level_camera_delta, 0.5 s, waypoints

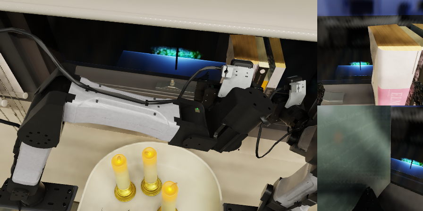R 329 539 519, -37 18 91, 93 9 35, 0. L 165 397 433, 21 9 97, 98 2 -21, 93. Camera 683, 0 75 66, 100 0 0

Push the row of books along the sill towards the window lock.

R480493506503490499500 L500500500500500500501
